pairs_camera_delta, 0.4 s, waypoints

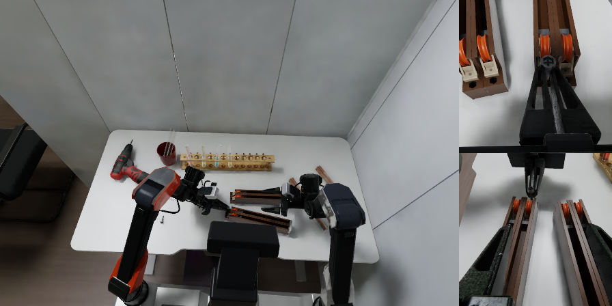R 134 180 1001, -97 3 25, 12 -83 55, 64. L -14 219 1049, 89 40 20, -24 80 -54, 4. Camera 1042, 1 -56 -83

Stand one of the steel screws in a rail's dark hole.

R: position x=+0 y=+0 z=+0 rotation rx=+0.0 ry=+0.0 rz=+0.0 grip=+1 | L: position x=+0 y=-1 z=+2 rotation rx=+0.4 ry=-0.2 rz=+0.0 grip=-4
